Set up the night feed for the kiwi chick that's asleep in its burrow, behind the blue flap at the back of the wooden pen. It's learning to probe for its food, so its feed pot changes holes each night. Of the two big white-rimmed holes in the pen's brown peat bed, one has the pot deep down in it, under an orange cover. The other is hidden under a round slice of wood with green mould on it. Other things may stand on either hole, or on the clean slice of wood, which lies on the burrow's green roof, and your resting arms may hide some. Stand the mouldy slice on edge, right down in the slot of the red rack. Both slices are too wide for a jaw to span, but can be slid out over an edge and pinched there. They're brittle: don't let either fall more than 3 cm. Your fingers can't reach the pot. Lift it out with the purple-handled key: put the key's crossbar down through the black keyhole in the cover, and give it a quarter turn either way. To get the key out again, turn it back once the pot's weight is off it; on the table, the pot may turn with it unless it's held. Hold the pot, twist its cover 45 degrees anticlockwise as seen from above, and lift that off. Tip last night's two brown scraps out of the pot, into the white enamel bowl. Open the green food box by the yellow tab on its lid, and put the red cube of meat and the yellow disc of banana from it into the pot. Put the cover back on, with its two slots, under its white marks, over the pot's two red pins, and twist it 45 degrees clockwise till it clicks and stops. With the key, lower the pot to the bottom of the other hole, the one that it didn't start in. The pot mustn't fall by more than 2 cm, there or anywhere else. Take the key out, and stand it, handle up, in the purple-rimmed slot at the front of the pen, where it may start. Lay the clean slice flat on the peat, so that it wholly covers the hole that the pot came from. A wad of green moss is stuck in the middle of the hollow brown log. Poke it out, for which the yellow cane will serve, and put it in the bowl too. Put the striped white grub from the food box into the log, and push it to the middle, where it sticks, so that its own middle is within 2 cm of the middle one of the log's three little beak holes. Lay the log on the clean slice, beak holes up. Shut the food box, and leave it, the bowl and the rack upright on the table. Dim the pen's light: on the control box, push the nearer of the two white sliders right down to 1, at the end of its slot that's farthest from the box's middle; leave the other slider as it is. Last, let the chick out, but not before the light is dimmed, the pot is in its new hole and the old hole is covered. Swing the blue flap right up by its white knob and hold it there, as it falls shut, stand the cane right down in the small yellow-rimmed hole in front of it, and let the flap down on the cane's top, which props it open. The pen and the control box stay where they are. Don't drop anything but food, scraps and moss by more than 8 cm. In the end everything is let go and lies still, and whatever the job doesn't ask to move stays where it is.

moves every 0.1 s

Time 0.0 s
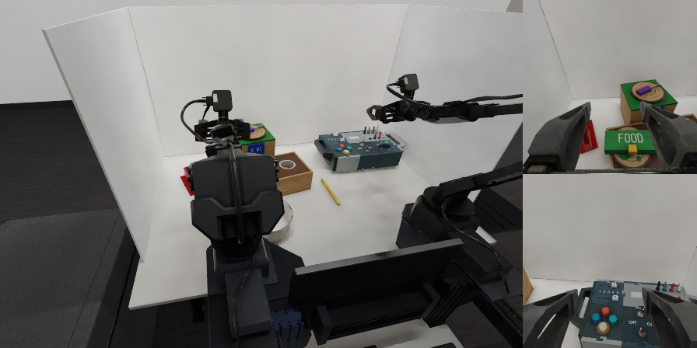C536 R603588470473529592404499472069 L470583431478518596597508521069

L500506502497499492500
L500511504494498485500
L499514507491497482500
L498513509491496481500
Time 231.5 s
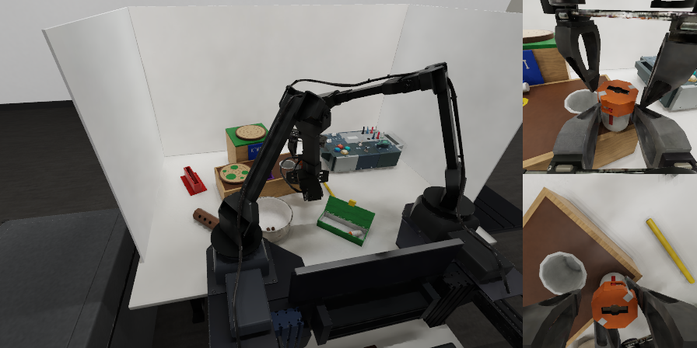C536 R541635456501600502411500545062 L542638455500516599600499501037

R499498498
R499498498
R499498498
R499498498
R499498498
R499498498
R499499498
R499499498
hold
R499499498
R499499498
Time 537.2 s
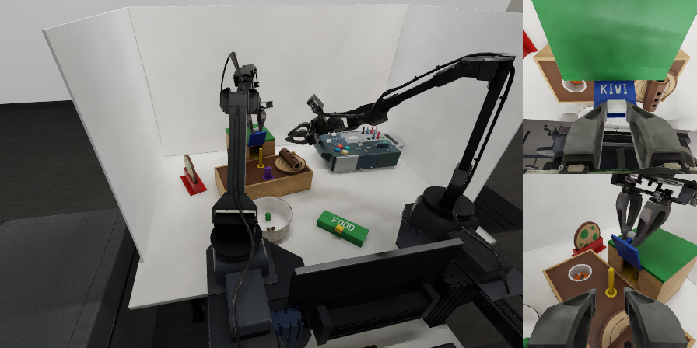C536 R525607453414542528469499405028 L497611473512595471594499534023

R518489496 L501501493504500501490
R507497498 L503502485507500502490
R502502499 L504505482510500503490
R501502500 L504507482510500503490
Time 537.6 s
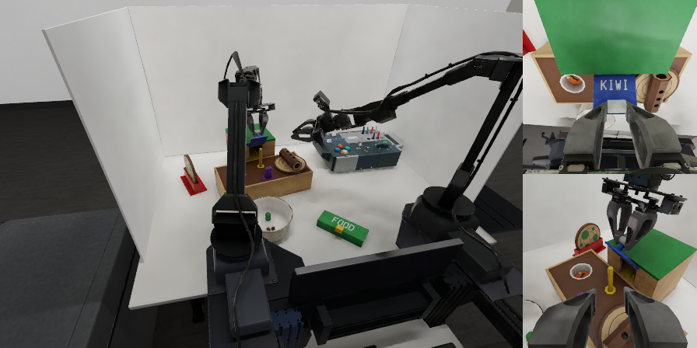C536 R528604452414542528470500405028 L499611468509597478594499534023

R501502500 L501506488507499502490
L501506490506499502490
R501502500 L500506491506499502490
R501502500 L499505494506499502490
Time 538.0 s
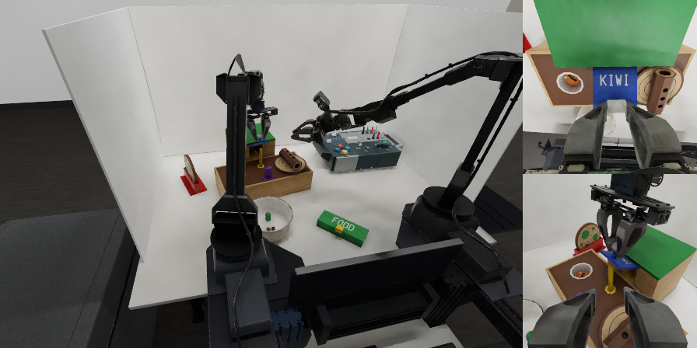C536 R528605452414542528470500405028 L501614464507599485594498534023

R501502501 L499504496505499502490
L498504496505499502490
L498503497505499502490
L498503498505499502490
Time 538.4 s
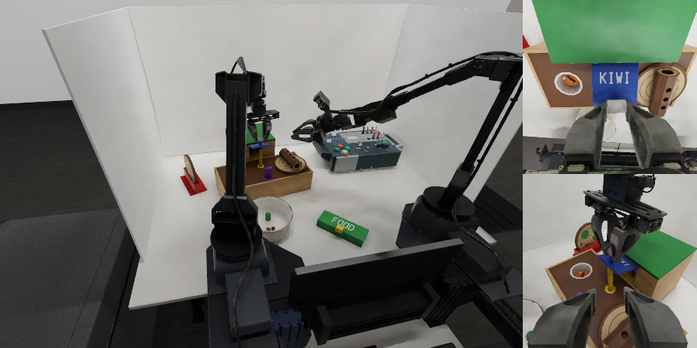C536 R528605452414542528469500405028 L501616462506599489594498534023

L498502499505499502490
L497502499504499502490
L497501500504499501490
L496499501503499501490
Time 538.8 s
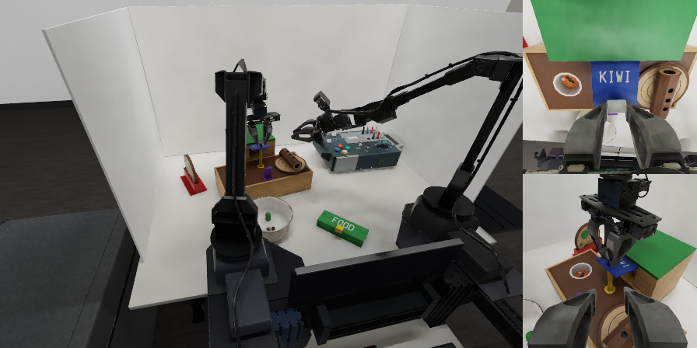C536 R528605452414542528469500405028 L502617461505600491594498534023

L496498502
L496498502
L497498502
L497498502
L496498502
L496498502
L497498501
L497498501
L496498502
L496499502
L496499502
L496498502
L496497503502499501528
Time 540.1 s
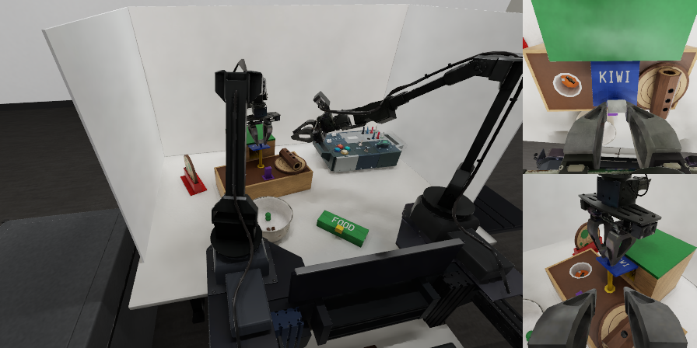C536 R528605452414542528469500405028 L501617461504600492594499534027

L497496504503499501528
L499482503502499500519
L507467500
L510461495503501499500
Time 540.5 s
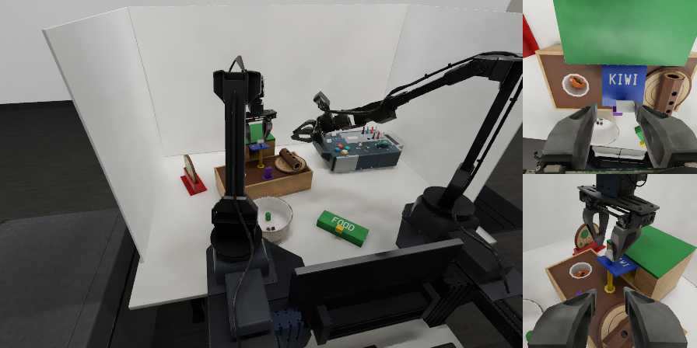C536 R528605452414542528469500405028 L498613461502600492593501536050

L511462489506502501500
L512468490510502502500
L514476491511502502500
L516479494512503502500
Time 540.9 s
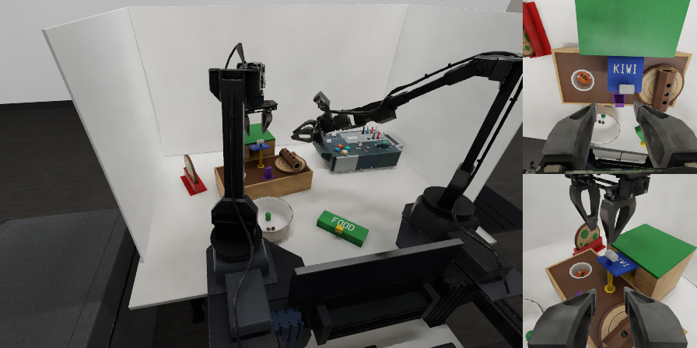C536 R528605452414542528469500405028 L497604459498600502593501537050

L516480494512503502500
L516480495513503502500
L516480495513502502500
L516480495513502502500
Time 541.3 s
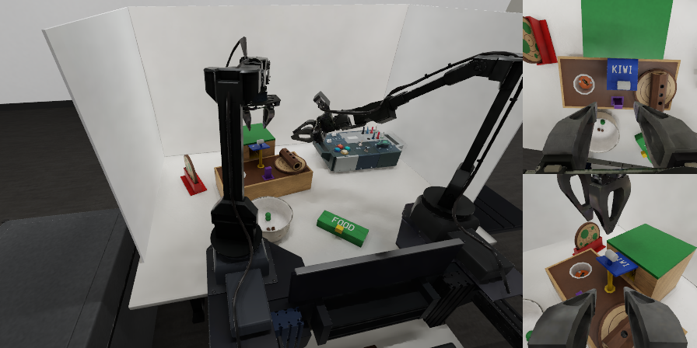C536 R528605452414542528469500405028 L498598457493598516593501537050

L516481495512503502500
L515487496508503500500
L514493497504503499500
L512497498502502499500
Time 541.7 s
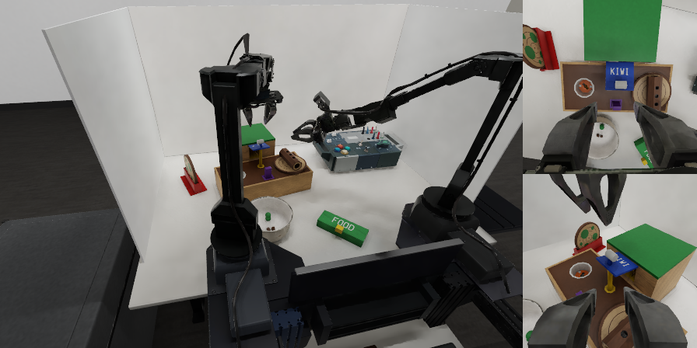C536 R528605452414542528469500405028 L499595457491596525593500536050

L512498498
L513497498501502498500
L513497498501503498500
L513498498500503498500
L513498498500502498500
L513499498500502498500
L513498499500503498500
L513497499501503498500
L513498499
L512498499501502498500
L512498499
L513498499500503498500
L512498498
L513498499500503498500
L513498499
L513497499501503498500
L513498499
L513498499
L513498498
L513498498
L512498498
L513498498
